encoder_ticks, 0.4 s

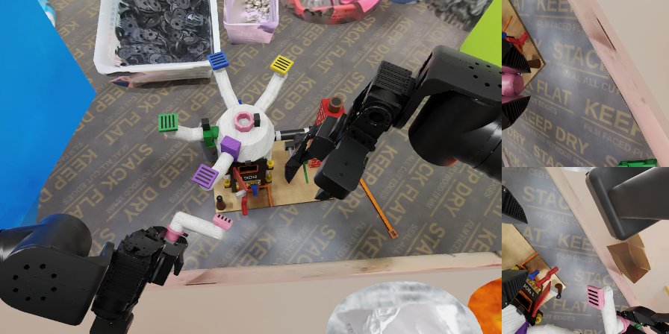R joints -110 -50 100 -104 -26 -11 81, 403 -97 250, -15 31 -94, 48 85 20, 51. L joints 65 116 68 -146 -35 -31 -71, 327 155 158, 47 -6 -88, 42 89 16, 25. Camera 146 3 873, 42 0 -91, 0 -100 0
794,1483,3187,868,1754,1921,2968,51,2782,3366,2824,392,1645,1701,1242,25

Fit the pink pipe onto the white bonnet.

794,1483,3187,868,1754,1921,2968,51,2755,3500,2831,439,1689,1753,1240,0
